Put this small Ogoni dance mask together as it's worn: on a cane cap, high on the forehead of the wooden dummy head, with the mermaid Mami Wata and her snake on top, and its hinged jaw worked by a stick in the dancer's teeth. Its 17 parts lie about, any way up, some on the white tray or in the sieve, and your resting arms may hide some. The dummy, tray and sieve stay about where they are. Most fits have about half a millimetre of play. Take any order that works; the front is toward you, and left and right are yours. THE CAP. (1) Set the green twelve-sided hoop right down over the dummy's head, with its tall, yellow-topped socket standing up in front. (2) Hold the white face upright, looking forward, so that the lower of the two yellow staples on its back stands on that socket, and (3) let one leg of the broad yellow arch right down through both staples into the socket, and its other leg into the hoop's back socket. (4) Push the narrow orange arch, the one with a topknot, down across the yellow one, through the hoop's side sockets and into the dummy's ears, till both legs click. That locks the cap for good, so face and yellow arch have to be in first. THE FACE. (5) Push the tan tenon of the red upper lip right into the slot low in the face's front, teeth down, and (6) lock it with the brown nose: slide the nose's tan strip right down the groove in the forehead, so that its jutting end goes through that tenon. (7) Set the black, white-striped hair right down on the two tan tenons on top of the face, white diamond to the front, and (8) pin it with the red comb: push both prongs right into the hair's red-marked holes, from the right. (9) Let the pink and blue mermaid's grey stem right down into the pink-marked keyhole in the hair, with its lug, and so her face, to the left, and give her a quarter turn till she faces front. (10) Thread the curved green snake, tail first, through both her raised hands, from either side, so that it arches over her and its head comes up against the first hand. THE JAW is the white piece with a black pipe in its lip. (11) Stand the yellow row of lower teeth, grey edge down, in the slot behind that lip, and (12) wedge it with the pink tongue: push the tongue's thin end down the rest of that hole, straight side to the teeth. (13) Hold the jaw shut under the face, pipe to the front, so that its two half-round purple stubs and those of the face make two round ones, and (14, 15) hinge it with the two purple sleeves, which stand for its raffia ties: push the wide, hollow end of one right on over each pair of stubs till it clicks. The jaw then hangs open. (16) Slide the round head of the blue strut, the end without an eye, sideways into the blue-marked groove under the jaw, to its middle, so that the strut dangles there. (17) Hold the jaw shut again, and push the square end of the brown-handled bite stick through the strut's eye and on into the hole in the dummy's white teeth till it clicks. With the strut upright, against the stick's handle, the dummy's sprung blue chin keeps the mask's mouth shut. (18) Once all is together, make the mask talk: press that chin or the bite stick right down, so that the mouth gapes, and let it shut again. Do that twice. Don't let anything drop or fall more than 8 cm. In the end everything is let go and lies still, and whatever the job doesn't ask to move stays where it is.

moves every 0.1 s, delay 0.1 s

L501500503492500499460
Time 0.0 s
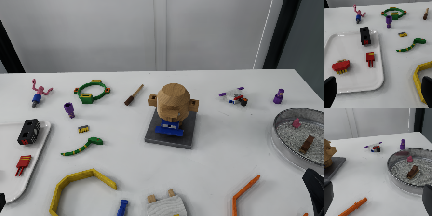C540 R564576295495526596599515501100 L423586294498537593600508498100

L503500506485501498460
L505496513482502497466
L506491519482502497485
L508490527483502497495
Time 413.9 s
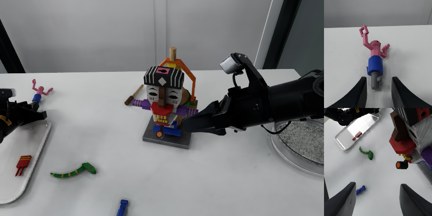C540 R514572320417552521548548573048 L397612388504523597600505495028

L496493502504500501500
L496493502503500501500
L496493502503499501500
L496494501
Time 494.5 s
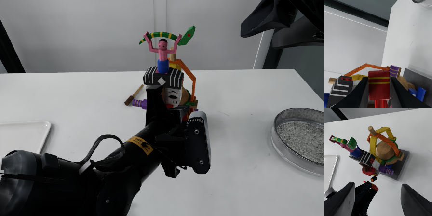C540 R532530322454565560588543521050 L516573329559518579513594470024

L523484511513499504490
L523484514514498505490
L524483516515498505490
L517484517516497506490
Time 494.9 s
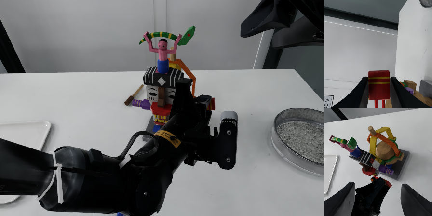C540 R532530322454565560588543521050 L524570332558511580507598481024

L511486517515496507490
L506487516514496507490
L503488512510496505490
L496489509507497503490
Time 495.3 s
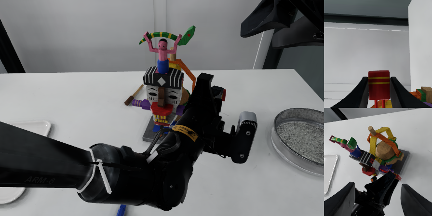C540 R532530322454565560588543521050 L529568337556505583498600496024

L491491509506497502490
L489492509505497502490
L488492508505497502490
L488494506505498503490
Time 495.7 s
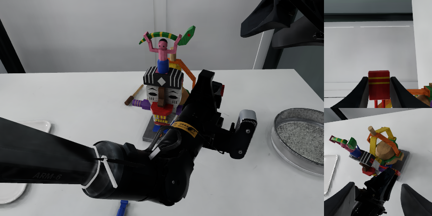C540 R532530322454565560588543521050 L527567340553502584494600501024

L489495505505498503490
L491494504504499502490
L494492503503499500490
L495493502
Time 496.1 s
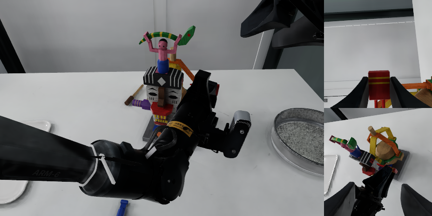C540 R532530322454565560588543521050 L525568341553502585491600503024

L496493501
L496493501
L496493501
L496494501
L497494501
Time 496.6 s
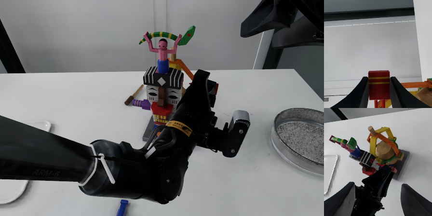C540 R532530322454565560588543521050 L525567341552501585491600504024

L499495500
L500497500
hold
hold
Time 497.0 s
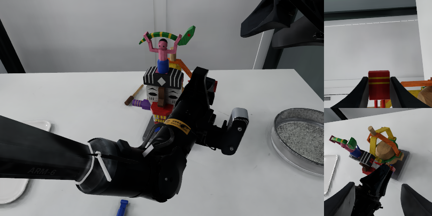C540 R532530322454565560588543521050 L524566341552500585492600505024

hold
L498500501
L495500503500500499490
L493500504500500498490
L494501504
L495501502
L497500501
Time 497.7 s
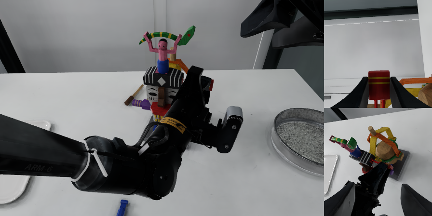C540 R532530322454565560588543521050 L522566342552499585493600505024

hold
hold
hold
hold
L499501500
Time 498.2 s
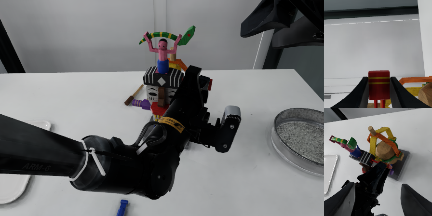C540 R532530322454565560588543521050 L522566343552499585493600505024

hold
hold
L498500501
L498500501
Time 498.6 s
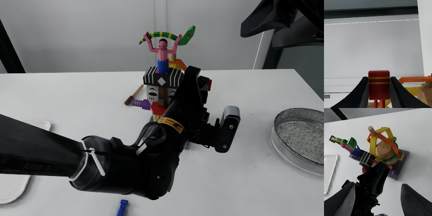C540 R532530322454565560588543521050 L522566343552499585493600505024

L497500501
L497500501
L494500502
L493500502
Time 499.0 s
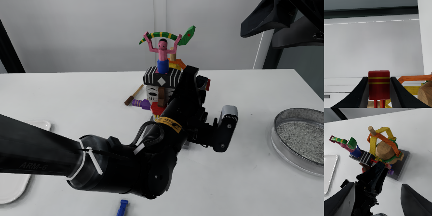C540 R532530322454565560588543521050 L521566343552499585493600505024

L493500502
L493501503
L493501502
L494501502
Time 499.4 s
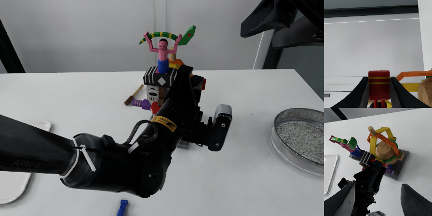C540 R532530322454565560588543521050 L519566343552499585494600505024

L493501502
L493501502
L494501502
L495501502
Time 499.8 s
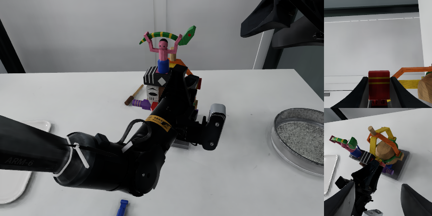C540 R532530322454565560588543521050 L516566344552499585494600505024

L495501502
L495501502
L495501502
L495501502
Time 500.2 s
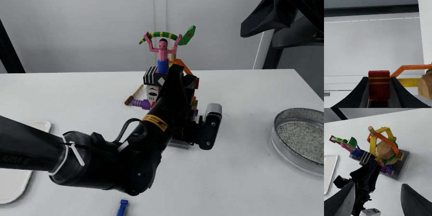C540 R532530322454565560588543521050 L516566344553499585494600505024

L496501502
L496501502
L496501502
L496501503
L496501503
L497501502
L497501502
L498501502
L498501502
L498501502
L498501502
L498500501
L498501501
L498501501
hold
hold
hold
L500500500
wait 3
L500500500500500500517
L501501499500500500517
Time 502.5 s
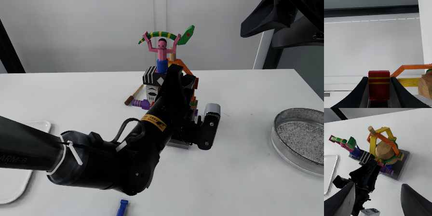C540 R532530322454565560588543521050 L515566344553499585494600505025

L496502491500500500513
L496502479
L492505470496504497500
L493506465492506494500
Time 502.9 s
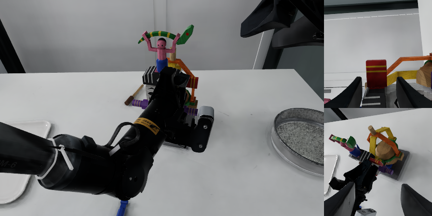C540 R532530322454565560588543521050 L509567341550500587492600504039

L496508464487508489500
L499510464484510485500
L500514468481510484500
L501517471479509484500
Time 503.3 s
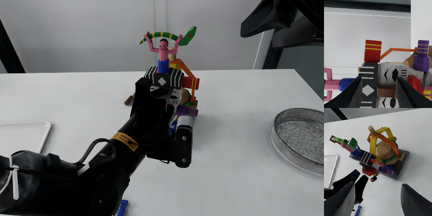C540 R532530322454565560588543521050 L503570333552506585506599490039

L503519472478509485491
L504520473478508485491
L504521474478507486500
L504521476478507486500
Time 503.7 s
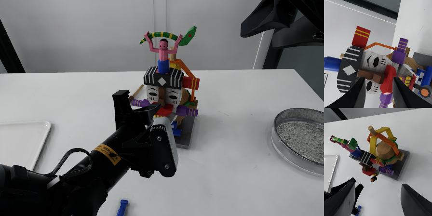C540 R532530322454565560588543521050 L499574328554514583520593471031

L503521477477506487500
L503521477477505487500
L501521478477503488500
L501522479476502489500
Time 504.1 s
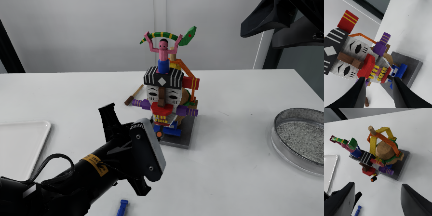C540 R532530322454565560588543521050 L496580323557525578534580450031

L500522479476502489500
L500522480476501490500
L500521479476500491500
L499521479476500492500
